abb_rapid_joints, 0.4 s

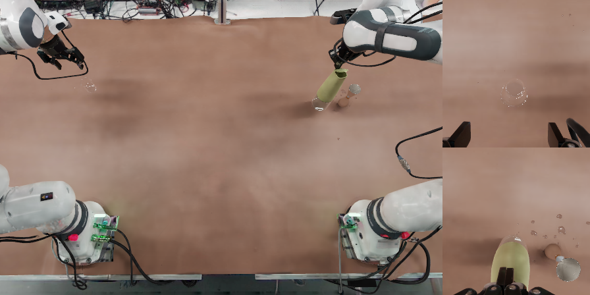R joints 7 1 4 -125 0 128 1, 528 -417 239, 0 0 -100, 19 -98 0, 0. L joints 12 14 -4 -118 0 133 7, 575 615 170, 0 0 -100, 1 -100 0, 81. Camera -87 14 1043, 34 0 -94, 0 -100 0
T_ROB_R: MoveAbsJ [7.0,0.5,4.0,-125.4,0.1,127.8,0.9], vmax, fine, tool0;
T_ROB_R: g_MoveTo 0.2;
T_ROB_L: MoveAbsJ [11.7,13.9,-4.0,-118.1,0.5,133.2,6.9], vmax, fine, tool0;
T_ROB_L: g_MoveTo 81.2;

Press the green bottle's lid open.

T_ROB_R: MoveAbsJ [7.0,-2.3,3.9,-122.6,0.5,122.0,0.6], vmax, fine, tool0;
T_ROB_R: g_MoveTo 0.0;
T_ROB_L: g_MoveTo 81.1;
